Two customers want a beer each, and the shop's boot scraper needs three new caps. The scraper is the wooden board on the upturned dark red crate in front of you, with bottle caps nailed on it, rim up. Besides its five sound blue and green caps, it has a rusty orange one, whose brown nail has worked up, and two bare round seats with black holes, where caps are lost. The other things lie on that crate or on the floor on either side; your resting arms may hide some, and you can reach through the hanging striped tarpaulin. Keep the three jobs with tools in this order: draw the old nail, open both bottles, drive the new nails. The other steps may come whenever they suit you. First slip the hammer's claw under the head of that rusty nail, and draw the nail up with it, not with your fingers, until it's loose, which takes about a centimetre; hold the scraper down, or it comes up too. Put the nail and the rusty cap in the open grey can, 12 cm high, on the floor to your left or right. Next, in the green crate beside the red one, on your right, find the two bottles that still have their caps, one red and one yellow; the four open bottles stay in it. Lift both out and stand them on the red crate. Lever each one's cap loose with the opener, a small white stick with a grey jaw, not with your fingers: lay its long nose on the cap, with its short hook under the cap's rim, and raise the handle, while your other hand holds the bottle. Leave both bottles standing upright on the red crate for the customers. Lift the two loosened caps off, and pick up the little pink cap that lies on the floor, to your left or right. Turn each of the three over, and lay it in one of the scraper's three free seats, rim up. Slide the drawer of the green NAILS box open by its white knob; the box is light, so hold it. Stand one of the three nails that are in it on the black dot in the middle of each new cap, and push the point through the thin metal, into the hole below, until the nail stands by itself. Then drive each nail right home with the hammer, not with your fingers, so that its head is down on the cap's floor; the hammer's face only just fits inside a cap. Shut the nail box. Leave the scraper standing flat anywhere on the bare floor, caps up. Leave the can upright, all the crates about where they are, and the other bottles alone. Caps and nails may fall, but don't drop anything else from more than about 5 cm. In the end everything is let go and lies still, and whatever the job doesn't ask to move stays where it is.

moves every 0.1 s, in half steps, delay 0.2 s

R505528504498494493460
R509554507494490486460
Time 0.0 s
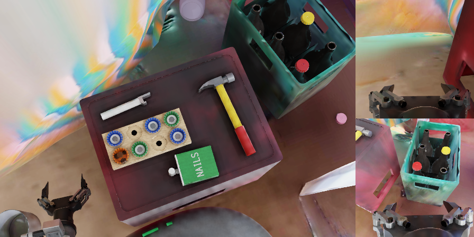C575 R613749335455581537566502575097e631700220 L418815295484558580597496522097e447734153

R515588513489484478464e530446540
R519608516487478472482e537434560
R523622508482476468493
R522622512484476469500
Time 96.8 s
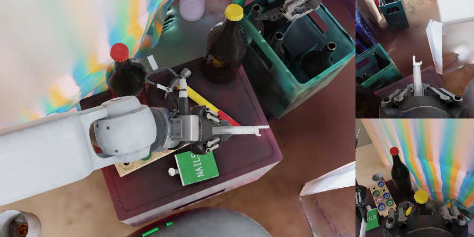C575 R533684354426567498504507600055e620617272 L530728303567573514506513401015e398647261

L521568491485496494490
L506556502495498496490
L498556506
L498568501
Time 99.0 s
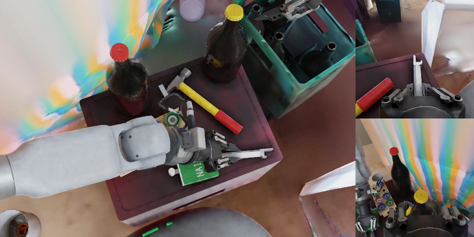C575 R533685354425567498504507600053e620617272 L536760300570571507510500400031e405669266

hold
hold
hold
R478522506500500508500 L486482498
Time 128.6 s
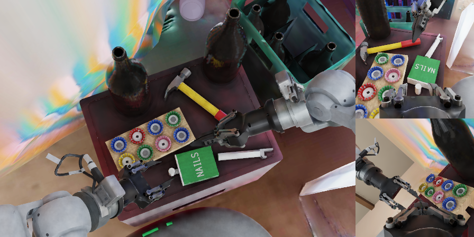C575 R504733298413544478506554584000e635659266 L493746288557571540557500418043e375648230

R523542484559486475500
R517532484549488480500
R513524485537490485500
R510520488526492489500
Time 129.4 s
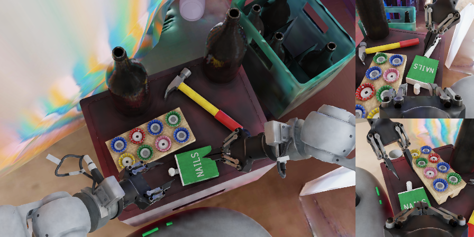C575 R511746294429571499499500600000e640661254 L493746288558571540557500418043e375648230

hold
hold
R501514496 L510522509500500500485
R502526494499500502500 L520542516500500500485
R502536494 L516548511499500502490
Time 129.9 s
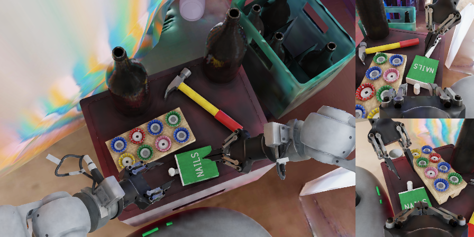C575 R511747294429571499499499600000e639661255 L493748289558571540558500418038e376649232

R505538497498498499500 L505540505
R507532498 L499524502
R508524502 L500510500e499512498
R506518502501500498500 Le497508497
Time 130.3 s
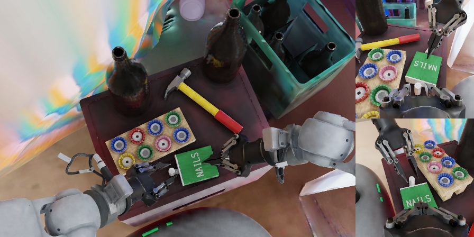C575 R512753293429570498497500600000e639660258 L495755290557571540558500418028e378653237

R504514501
R502510501
R504510501
R504508501
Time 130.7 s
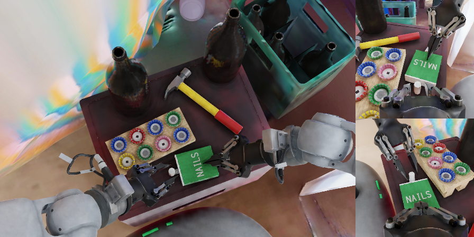C575 R512755293429570498497500600000e638660259 L496755290557571540557500418028e378655237

R506508502
R506508502
R506508502
R506508502
R506508502
R506508502
R506508502
R506508502
R506508502
R506508502
R506508502
R506508502
R506508502 L500500500500500500472
R506508502 L500500500500500500472
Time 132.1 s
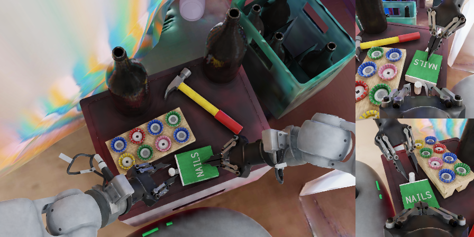C575 R512756293429570498497500600000e638660260 L496755290557571540558500418028e378655237

R506508502 L500500500500500500483
R506508502 L500500500500500500487
R506508502 L500500500500500500487
R506508502 L500500500500500500487
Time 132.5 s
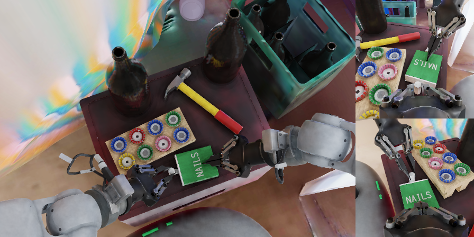C575 R512756293428570498497500600000e638660260 L496755290557571540558500418014e377654236

R506506502 L490500497
R506506502 L481500495
R506508502 L467500491
R506508502 L460500489
R506508502 L456500488
R506506502 L456500488
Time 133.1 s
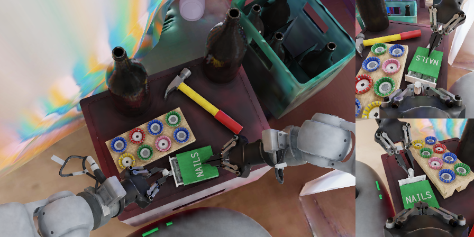C575 R512756293428570498497500600000e638660260 L490755289557571540557500418014e375653230

R506506502 L461500489e480500447
R506508502 L465500490e483504450
R506508502 L477500494
R506508502 L485500496
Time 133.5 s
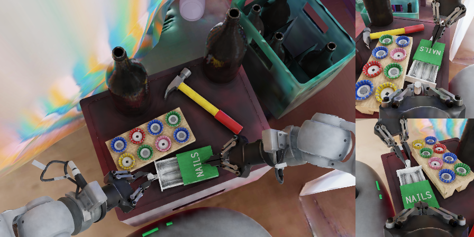C575 R512756293428570498497500600000e638660260 L482755286557571540557500418014e371652221

R506506502 L490500497
R506506502 L494500498
R506508502
R506508502
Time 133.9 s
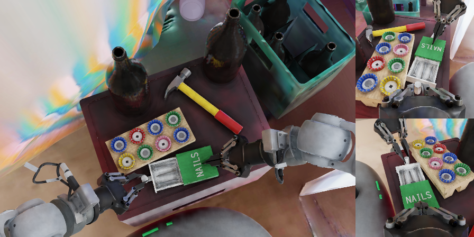C575 R512756293428570498497500600000e638660260 L480755286557571540558500418014e370652218

R506508502
R506506502
R506506502
R506508502
R506508502
R506506502
R506506502
R506508502
R506508502
R506506502
R506506502
R506508502499502496514 L500500500500500500514
R506508502499502496513 L500500500500500500514
R506508502501502498511 L500500500500500500512
R507508504501502498505
R509510507
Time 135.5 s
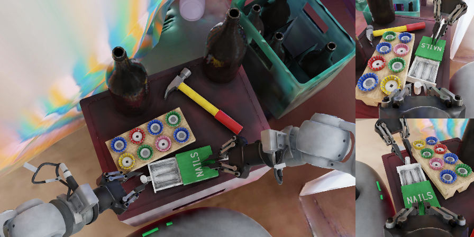C575 R511755292429570497496500600010e638660260 L480755286557571540558500418027e370652217

R509510507
R509508505
R509492505 L500486500
R509476507 L500472500
R487464503499492483500 L499448502499502502500
R461454497495482472500 L499432504499502504500
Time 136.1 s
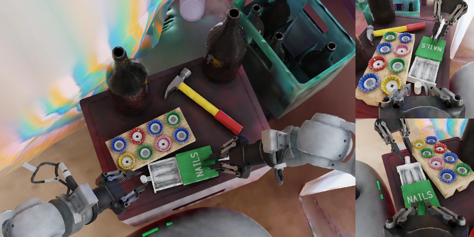C575 R513755292430572497497501600012e637659262 L479753286557572540558500418027e370650216

R448462494499476475500 L488432530495516505500
R456484494500480479500 L478444550488530505500e513454527
R464496494498482479500 L460474570496526507500e515468542
R465498499498482479500 L461502564501522504500
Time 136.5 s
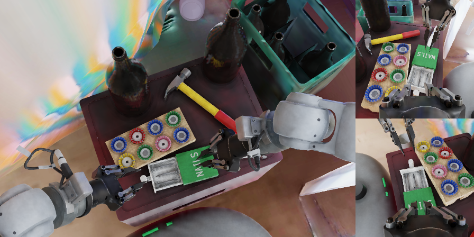C575 R507750291446583487487507599012e629656278 L478741288559576528547495412027e371644215

R461498499496482478500 L471514538503516505500
R461498497496482476500e369394607 L475514524507508504500
R475504501500484479500e385406576 L488508505
R488508499500488484500 L496504501
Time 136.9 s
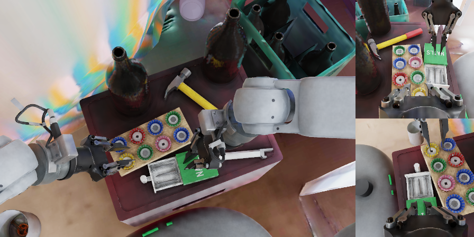C575 R499749290461590479478513597012e613647296 L472742297560577523535500406027e373640221

R492504498498494491500
R494498500e481484507
R497498503e493488502
hold
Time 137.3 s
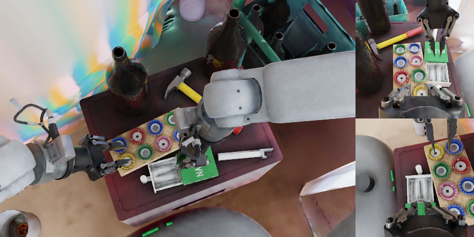C575 R498750290470592476474516595012e600637304 L472742297560577523535500406027e373640221

hold
R496496501
R496496501
hold
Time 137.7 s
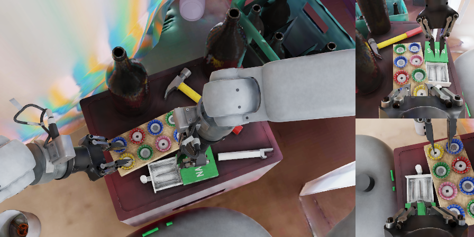C575 R498750290470592476474516595012e598636305 L471742297560577523535500406027e373640221

hold
R485520496
R473542492
R479544486e444494528
R484534489e447480520
R499522496
R503508497
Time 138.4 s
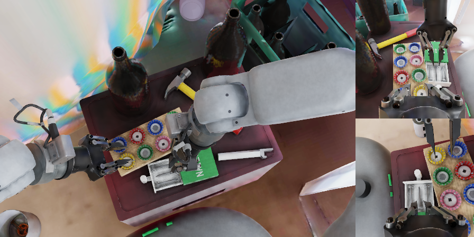C575 R493757288469592476474515595012e592637309 L471742297560577523535500406027e373640221

hold
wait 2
R501506498
R502512499
R502510499e482484503
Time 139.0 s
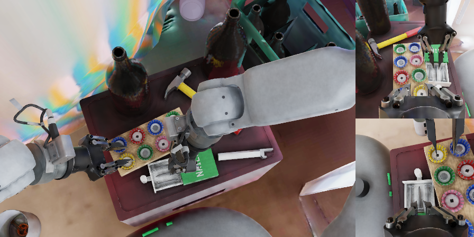C575 R493758288470592477473515595012e589635310 L471742297560577523535500406027e373640221

R502504501e483480501
R504502501
hold
hold
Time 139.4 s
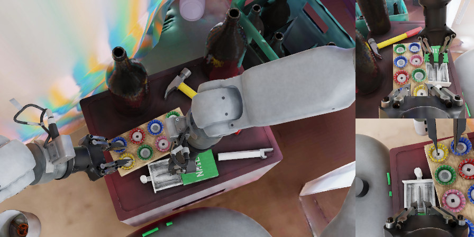C575 R493760288470592476473516595012e587633310 L471742297560577523535500406027e373640221

hold
R500500500502502501488
R500500500502502501488
R501498496498500499494
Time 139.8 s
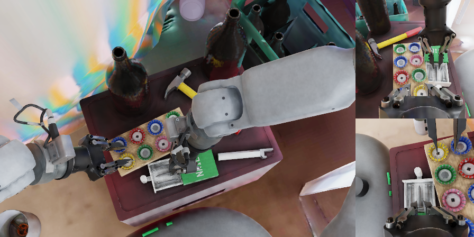C575 R493760288469592477474515595007e587633310 L471742297560577523535500406027e373640221

hold
hold
hold
R499480502
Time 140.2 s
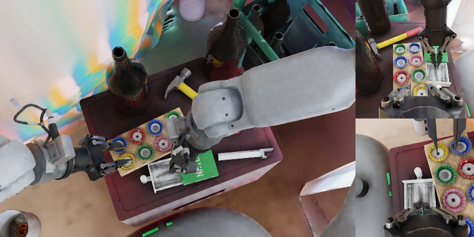C575 R493760288470592477474516595004e588633310 L471742297560577523535500406027e373640221

R500460500
R496432507513488506498e500428471
R492416512523474508498e497406458
R497438518533460507498
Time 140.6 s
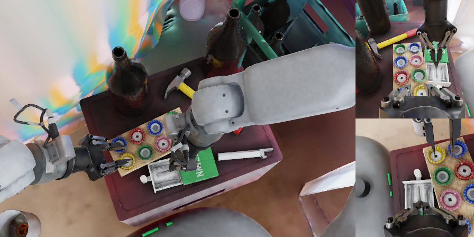C575 R493752289468593479472512595004e588627307 L471742297560577523535500406027e373640221

R494464523540454511498
R495474519541452509498
R495474519542450507498e481442470
R493476517542450506498e476442468
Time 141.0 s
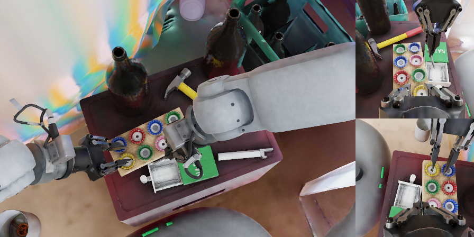C575 R491741295466594495444483581004e588614300 L471742297560577523535500406027e373640221

R500482516543450504498
R499484510541450501498
R499484510540450499498
R498488506540448499498
